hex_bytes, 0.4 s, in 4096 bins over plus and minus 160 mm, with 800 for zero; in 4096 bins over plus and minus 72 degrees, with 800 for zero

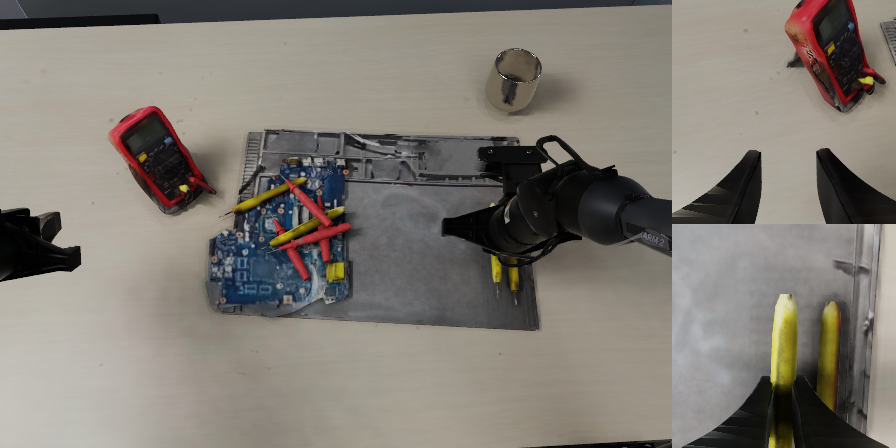R 212 682 334, 1 96 28, 100 1 -6, 10. L -327 549 290, 11 68 73, 99 0 -15, 29. Camera 715, 0 89 46, 100 0 0

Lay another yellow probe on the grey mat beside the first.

7DD7FC870800800800FAE800800800800800800B29
